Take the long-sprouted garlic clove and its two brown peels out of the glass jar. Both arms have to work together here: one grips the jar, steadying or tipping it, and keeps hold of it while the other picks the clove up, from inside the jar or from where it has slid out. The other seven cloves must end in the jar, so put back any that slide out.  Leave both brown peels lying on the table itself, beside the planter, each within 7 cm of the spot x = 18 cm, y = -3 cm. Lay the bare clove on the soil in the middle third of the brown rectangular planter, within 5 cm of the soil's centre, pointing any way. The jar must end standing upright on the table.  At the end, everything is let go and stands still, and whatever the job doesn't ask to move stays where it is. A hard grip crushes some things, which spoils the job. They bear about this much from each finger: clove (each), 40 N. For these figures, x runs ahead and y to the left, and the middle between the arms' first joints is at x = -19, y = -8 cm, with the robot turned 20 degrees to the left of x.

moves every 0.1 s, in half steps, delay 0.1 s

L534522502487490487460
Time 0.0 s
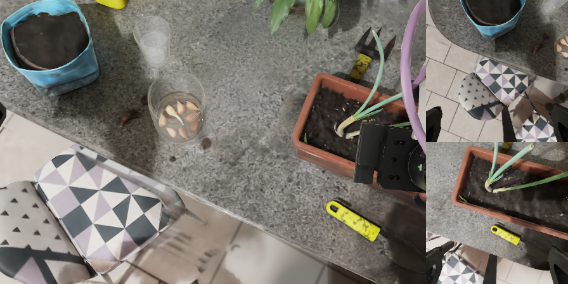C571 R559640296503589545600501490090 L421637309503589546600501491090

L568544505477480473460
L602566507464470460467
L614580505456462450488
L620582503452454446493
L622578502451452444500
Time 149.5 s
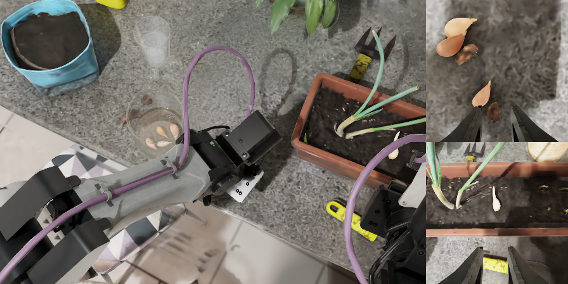C571 R569662290529569567592500461020 L511707308520595524577500436023

L484534493492500506500
L488522493494500504500
L494510494
L498504498
L498504498
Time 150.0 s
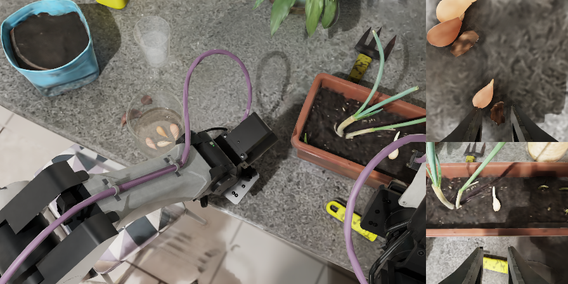C571 R569662290529569567592500461020 L509711307518596521577500436023

L498504498
L498504498
L498504498
L498504498
L498504498
L498504498
L498504498
L498504498
L496504496
L494504492
L494504492
L494506492
L494506492498500502495
L494506492498500502495
L494506492498500502492
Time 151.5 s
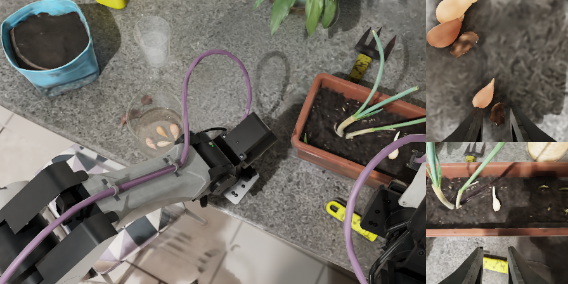C571 R569662290529569567592500461020 L509711308518596521577500436019

L496506490498500502492
L498506490498500502493
L499506488496502502495
L499506488496502500495
L501506488496502500495
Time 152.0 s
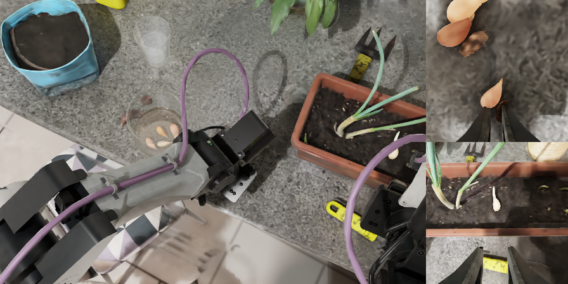C571 R569662290529569567592500461020 L507711309516596522578501437005

L503506486496502500495
L503506486
L503508486
L503508486
L503508486
L503490486496502500506
L503472486
L510458494498500498500
L518446499500496496500
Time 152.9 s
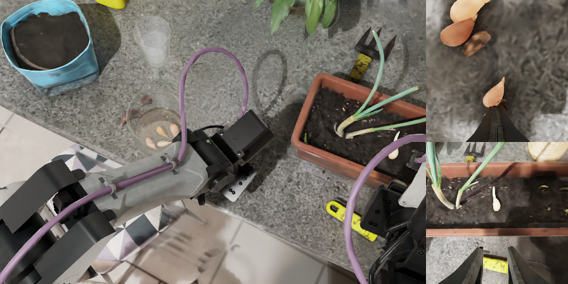C571 R569662290529569567592500461020 L507710308516596521577501437000

L535450520508486492500
L554452546517476487500
L559458559521474485500
L551466558521474487500
L534464548520480489500
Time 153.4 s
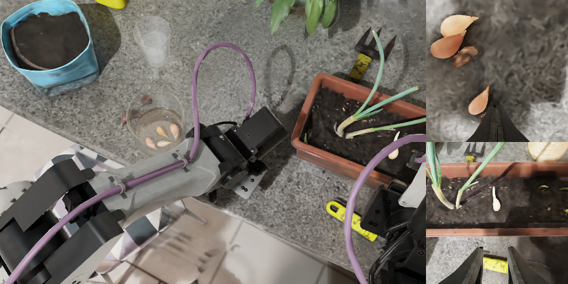C571 R569662290529569567592500461020 L513709310516596522582499443000

L526460541520484491500
L522456535518490491500
L521456531518492491500
L521456531516494491500
L521456531516494491500
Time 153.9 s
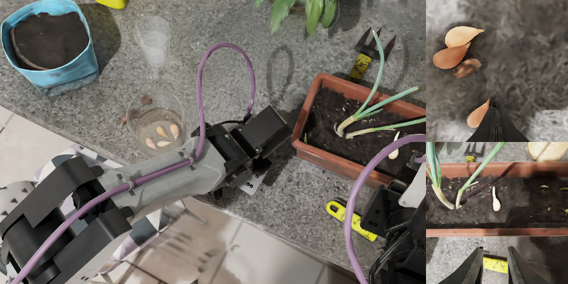C571 R569662290529569567592500461020 L514709311516596524585499447000

L519460527514496493500
L513470517512498493500
L506480508506500498500
L502484502
L500486500
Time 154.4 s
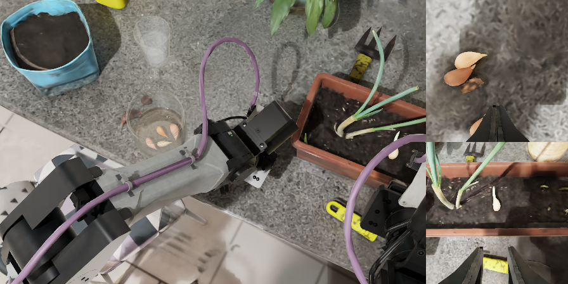C571 R569662290529569567592500461020 L516706314517594530586500449000

L500486500
L500488500
L500492500
hold
hold
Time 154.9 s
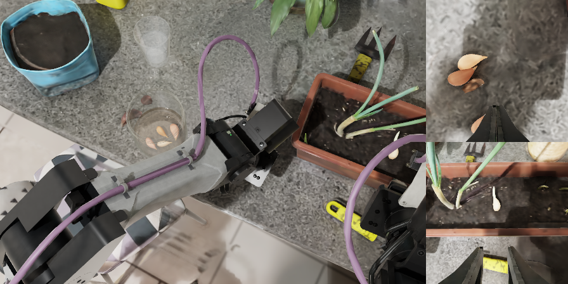C571 R569662290529569567592500461020 L516704315518593531586500449000

L498504498
hold
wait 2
L490494490512502491524
L481486483521506485524
L473480475531508479515
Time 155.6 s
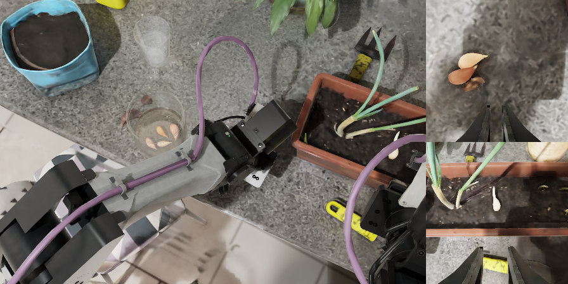C571 R569662290529569567592500461020 L513704312520593532586500448024

L483470483539510474500
L492466490545510470500
L494466494545510468500
L498478498541508472500
L504488504535506474500
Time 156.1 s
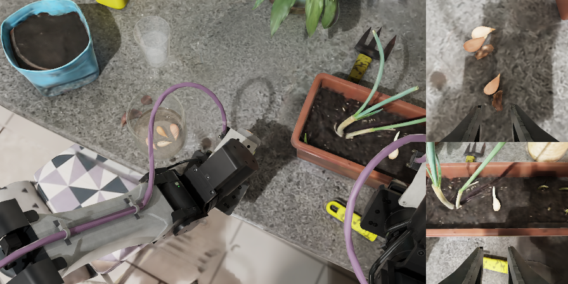C571 R569662290529569567592500461020 L506701306534581548582500443024

L512510509527504481500
L513530511517502487500
L513536513514502491500
L508546508508500496500
L502548502
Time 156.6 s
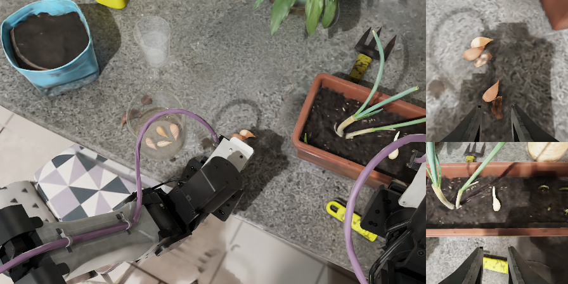C571 R569662290529569567592500461020 L507704307541573555581499441024

L500542502
L500536500
L498536498
L496532496
L494530496
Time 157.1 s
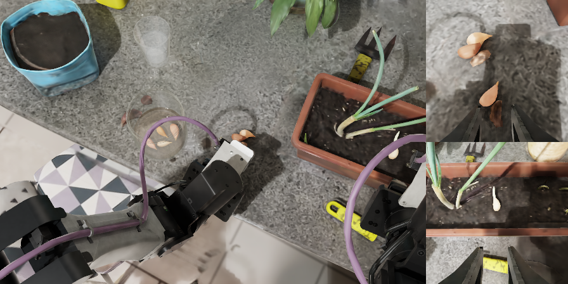C571 R569662290529569567592500461020 L508708307542572556581499441024

L494526496
L494526494
L492526494
L492528494
L492524494
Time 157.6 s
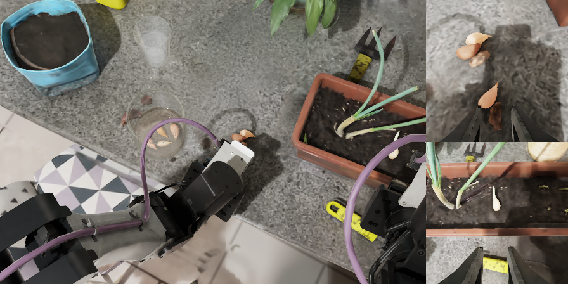C571 R569662290529569567592500461020 L508709307541572556581499441024

L496512496
hold
L502496502
hold
hold
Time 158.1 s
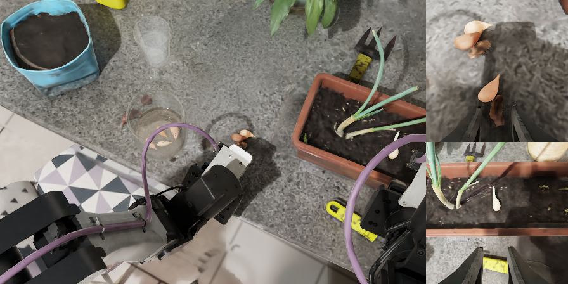C571 R569662290529569567592500461020 L508711307541572556581500441024

hold
L498500500500500500495
L498500500500500500495
L498500500500500500492
L500500500500500500492
L500500500500500500493
